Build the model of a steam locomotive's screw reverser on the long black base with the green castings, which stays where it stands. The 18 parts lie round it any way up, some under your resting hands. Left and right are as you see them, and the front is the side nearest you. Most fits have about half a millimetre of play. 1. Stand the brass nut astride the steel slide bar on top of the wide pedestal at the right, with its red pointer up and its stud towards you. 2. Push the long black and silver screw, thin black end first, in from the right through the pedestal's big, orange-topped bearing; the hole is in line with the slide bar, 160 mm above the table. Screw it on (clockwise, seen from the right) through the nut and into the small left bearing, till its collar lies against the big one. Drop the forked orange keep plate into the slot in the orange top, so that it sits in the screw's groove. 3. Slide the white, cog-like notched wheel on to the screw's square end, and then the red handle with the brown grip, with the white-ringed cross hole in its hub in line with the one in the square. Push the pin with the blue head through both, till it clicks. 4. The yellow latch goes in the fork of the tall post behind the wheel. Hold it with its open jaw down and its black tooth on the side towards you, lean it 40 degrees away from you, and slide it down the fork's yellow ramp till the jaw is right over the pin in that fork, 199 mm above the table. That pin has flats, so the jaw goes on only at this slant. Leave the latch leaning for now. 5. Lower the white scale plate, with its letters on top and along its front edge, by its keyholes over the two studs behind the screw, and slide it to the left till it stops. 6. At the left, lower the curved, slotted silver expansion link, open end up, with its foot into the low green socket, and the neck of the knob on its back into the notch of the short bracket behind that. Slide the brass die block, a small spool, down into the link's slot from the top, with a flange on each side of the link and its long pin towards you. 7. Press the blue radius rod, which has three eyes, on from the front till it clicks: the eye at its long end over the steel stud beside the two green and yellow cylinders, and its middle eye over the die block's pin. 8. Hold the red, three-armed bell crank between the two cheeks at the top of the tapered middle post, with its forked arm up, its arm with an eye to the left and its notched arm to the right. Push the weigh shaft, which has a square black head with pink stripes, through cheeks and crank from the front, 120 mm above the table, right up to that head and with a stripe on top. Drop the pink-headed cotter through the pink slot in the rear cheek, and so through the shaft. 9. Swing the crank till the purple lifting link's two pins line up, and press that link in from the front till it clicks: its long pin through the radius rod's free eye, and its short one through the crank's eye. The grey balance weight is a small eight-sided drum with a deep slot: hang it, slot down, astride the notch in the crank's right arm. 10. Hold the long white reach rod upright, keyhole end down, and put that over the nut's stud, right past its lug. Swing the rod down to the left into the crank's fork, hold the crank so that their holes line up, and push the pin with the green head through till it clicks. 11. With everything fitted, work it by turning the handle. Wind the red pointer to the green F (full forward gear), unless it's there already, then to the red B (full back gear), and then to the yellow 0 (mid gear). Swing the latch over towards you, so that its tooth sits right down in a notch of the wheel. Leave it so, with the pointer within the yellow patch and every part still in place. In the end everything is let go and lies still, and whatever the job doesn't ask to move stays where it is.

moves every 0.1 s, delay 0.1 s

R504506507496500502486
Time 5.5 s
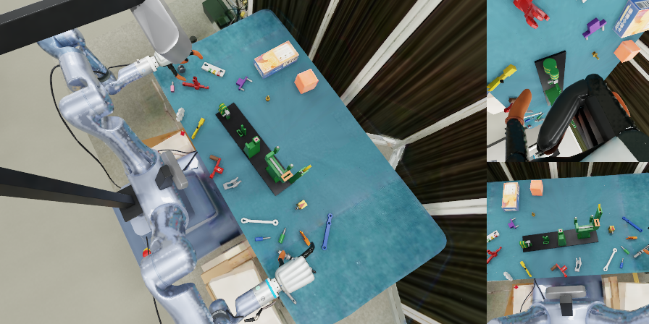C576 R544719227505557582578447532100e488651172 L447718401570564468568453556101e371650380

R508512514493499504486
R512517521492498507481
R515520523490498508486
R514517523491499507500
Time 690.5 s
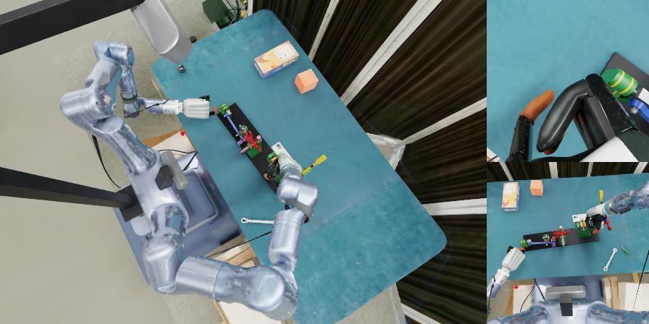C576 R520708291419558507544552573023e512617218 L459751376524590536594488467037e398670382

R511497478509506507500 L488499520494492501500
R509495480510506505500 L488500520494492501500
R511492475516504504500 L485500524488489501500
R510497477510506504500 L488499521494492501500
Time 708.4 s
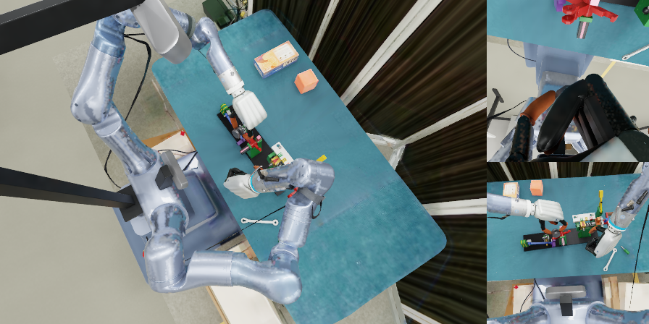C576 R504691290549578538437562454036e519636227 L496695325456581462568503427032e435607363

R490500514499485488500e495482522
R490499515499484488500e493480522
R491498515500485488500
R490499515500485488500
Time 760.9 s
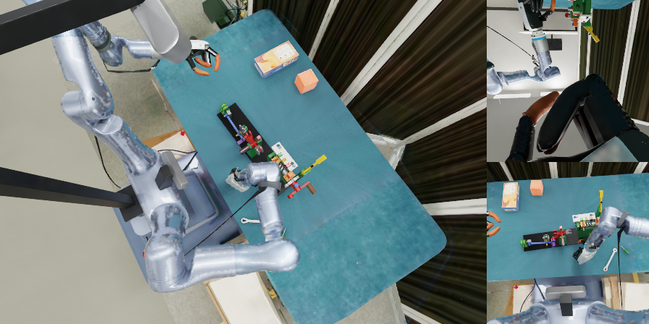C576 R507736298571562532450577461028e519651231 L472678372558502419581500558023e392610377

R501502495500507505500 L489484513
R500503492501509508500e499511486 L485477515
R501504491501510508500e498512483 L484476519
R500505489500513510500 L486480515
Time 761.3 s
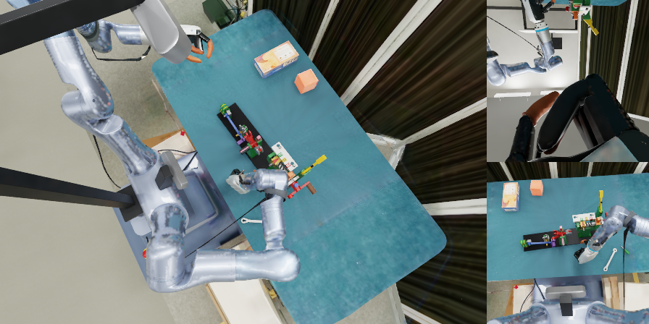C576 R508737295569568525439573468028e519654225 L467670378558502419581500558023e390603372

R500505487501515511500 L488482513
R501505486501516511500 L493490508
R501505487501516512500 L497497503
R502505488501517511500 L499500499
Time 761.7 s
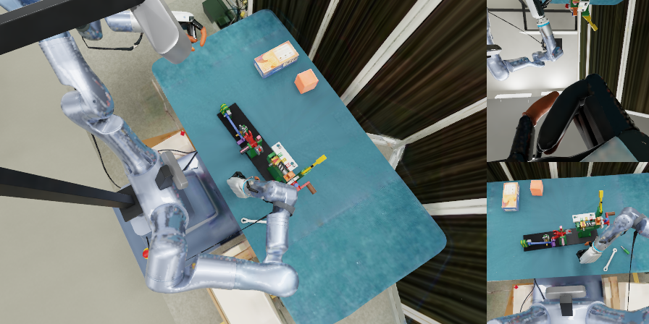C576 R508739290561578512424562483028e518658217 L463664383558503419581499558023e389600368

R501505487501517511500
R500505487502516511500
R501505487502517511500
R501505488502517510500
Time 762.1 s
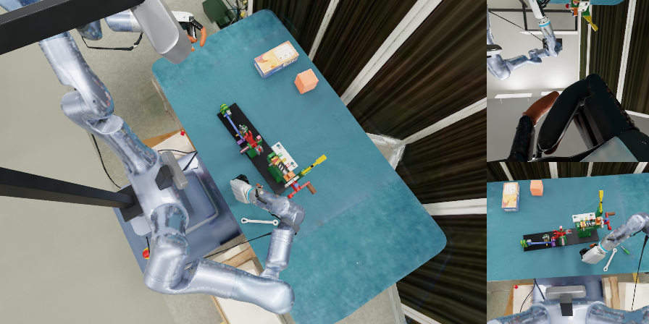C576 R509741284550587499413550504028e515661208 L463664383558503419582499558023e389600368

R501505488502517510500
R501505488502518510500
R501505488502518510500
R501504488502517509500
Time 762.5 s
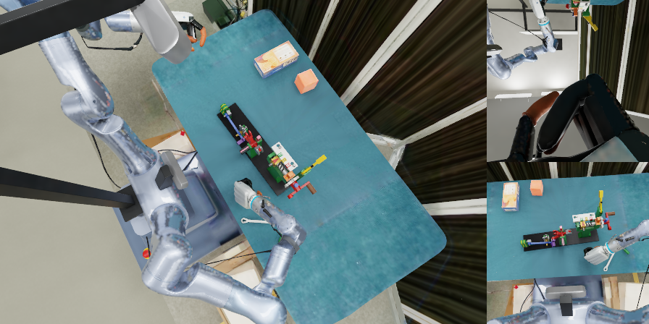C576 R510744279536593491411537527028e510665199 L463664383558503419582499558023e389600368

R502504487501518509500
R502505488502518509500e481513481
R500505489502517509500e479514481
R501505488502517509500
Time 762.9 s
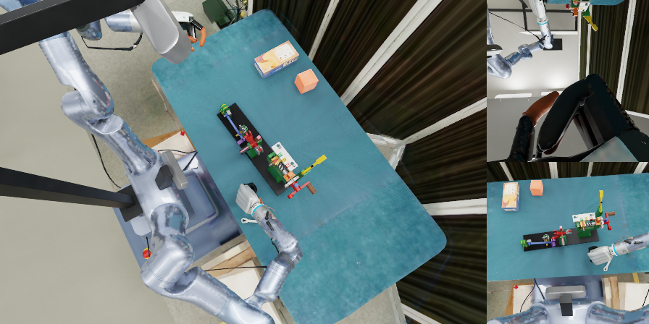C576 R510746273521597485417525549028e503669190 L463664382558503419582499558023e389600368

R502504488502518508500
R502505487501519508500
R501504488502518508500
R501504488502518507500
